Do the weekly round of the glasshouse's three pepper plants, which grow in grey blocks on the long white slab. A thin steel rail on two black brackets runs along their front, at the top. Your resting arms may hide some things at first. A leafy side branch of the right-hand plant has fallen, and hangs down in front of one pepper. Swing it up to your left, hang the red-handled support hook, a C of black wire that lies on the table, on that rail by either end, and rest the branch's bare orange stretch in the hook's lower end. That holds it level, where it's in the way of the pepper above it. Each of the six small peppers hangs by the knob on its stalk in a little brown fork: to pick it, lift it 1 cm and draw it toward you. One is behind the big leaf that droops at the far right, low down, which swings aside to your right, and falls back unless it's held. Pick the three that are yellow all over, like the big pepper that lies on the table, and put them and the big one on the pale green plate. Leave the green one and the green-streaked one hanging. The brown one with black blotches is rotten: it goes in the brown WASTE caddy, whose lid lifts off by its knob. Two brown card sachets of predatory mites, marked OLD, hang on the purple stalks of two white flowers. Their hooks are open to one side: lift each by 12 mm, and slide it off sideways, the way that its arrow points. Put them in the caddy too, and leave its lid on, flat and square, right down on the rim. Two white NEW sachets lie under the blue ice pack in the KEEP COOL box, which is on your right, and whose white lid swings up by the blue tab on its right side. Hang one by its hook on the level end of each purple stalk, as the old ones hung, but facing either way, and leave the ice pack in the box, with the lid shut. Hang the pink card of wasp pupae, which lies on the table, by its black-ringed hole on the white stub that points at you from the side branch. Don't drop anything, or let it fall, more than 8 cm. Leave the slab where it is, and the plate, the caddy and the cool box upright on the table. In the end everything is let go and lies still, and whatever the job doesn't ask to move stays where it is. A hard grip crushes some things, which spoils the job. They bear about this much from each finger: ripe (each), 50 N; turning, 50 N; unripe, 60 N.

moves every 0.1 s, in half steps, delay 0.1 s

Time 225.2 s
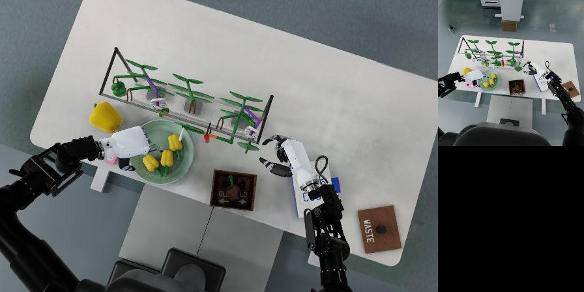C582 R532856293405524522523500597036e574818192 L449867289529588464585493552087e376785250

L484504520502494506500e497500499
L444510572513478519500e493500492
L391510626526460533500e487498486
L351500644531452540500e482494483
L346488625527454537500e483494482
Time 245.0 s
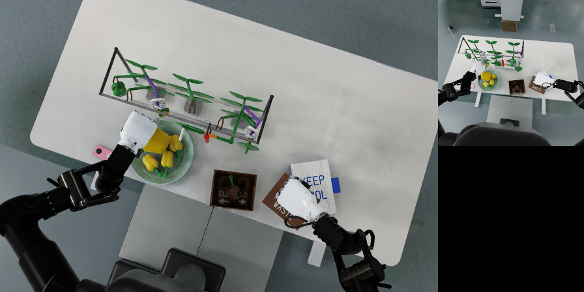C582 R552860259494600497420497560023e592785182 L451865305508600497542499591088e381803248

R449490511502486499490
R449494511501484497490e486484539
R437494513501478497490e480480551
R425484521504474499490
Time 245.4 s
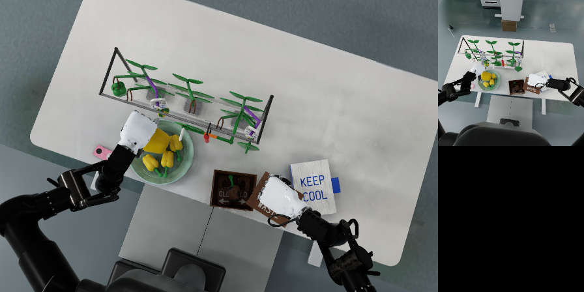C582 R540859261495600496413497550023e589784189 L451865305508600497542499591088e381803248

R450490513504482499490
R450502509501480497490
R443508511501476497490e469490551
R436508511503474497490e464486555
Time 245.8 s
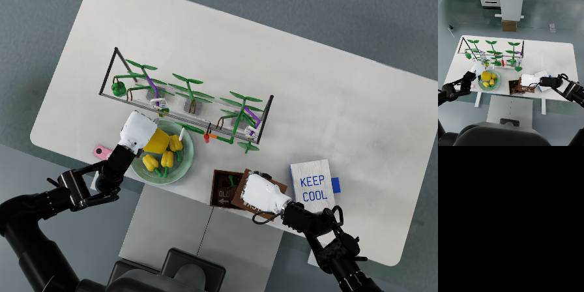C582 R529859264497600497407498536023e585783198 L451865305508600497542499591088e381803248

R460498514504484499490
R467502509502486499490
R470510506501486497490
R468510505501486497490e473486532
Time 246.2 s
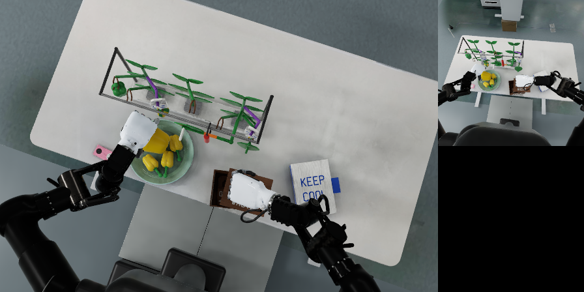C582 R520860266498600499403498524023e580782205 L451865305508600497542499591088e381803248

R473508503502488499490e474480530
R478498510504490499490
R481500506502492499490
R484504503502494499490
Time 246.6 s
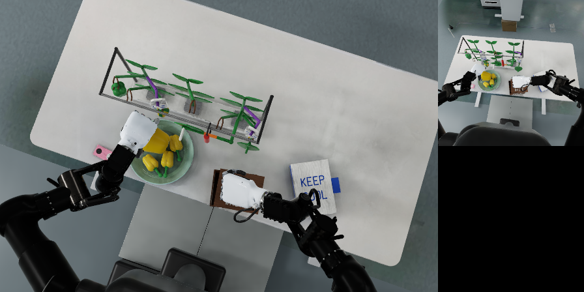C582 R516861266499600500401499516023e575780210 L451865305508600497542499591088e381803248

R486504503501494497490e482488517
R492504501e482482515
R489498506502494499490
R489500504502494499490
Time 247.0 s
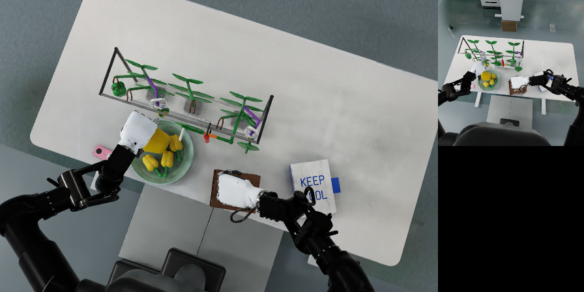C582 R513862266499600500401499513023e573778212 L451865305508600497542499591088e381803248

R492502501
hold
hold
hold
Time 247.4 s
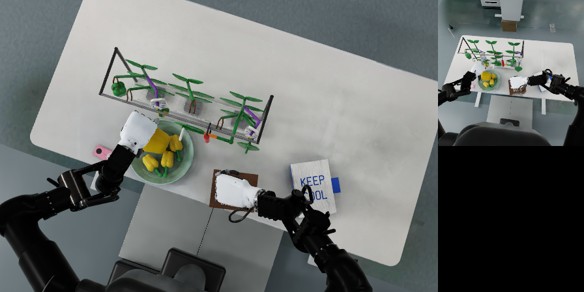C582 R512862267500600500401500511023e572779213 L451865305508600497542499591088e381803248

R501516502
R501534504503500501490
R499532498
R499518496
R497506499499500503515
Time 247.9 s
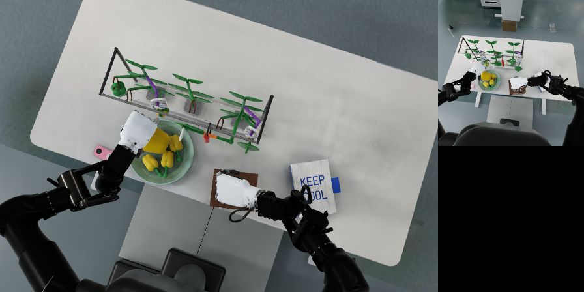C582 R512866267499600502401499511023e571781214 L451865305508600497542499591088e381803248

R499504498498500501515e493494504
R499502498498500501508e493492504
hold
hold
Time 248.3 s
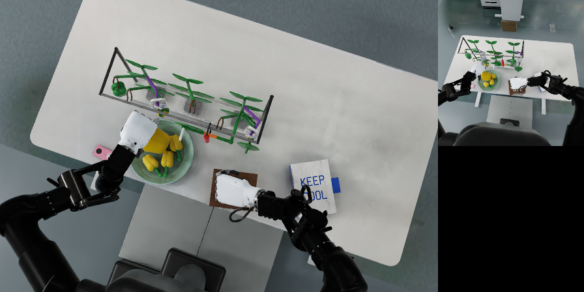C582 R512867267499600501401498511027e570781214 L451865305508600497542499591088e381803248

hold
R500482500
R500462500
R501448502502500499521
R503448501502500499521
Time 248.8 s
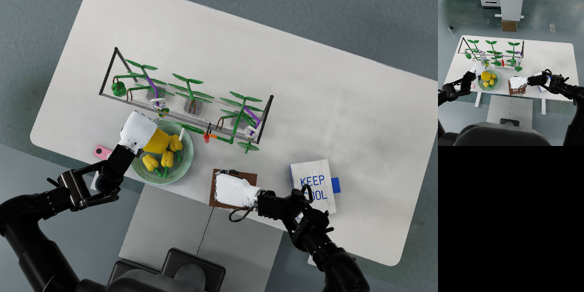C582 R512862267499600501401499511032e571778214 L451865305508600497542499591088e381803248

R503468501502500499511
R503490501
hold
hold
